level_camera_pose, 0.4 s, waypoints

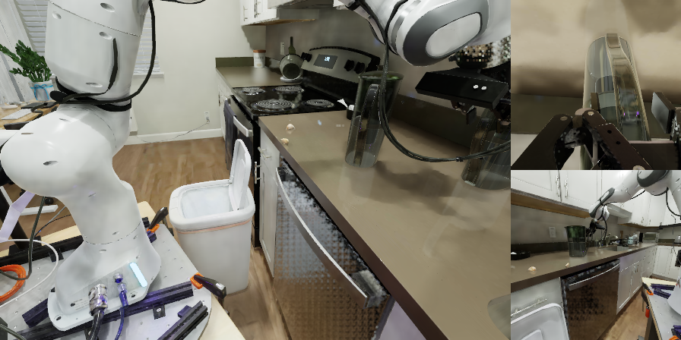R 500 172 518, 52 82 21, -37 0 93, 54. Camera 349, 0 48 88, 100 0 0
R625543380552582521463500593054

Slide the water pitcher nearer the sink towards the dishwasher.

R625543380552583520465500594054
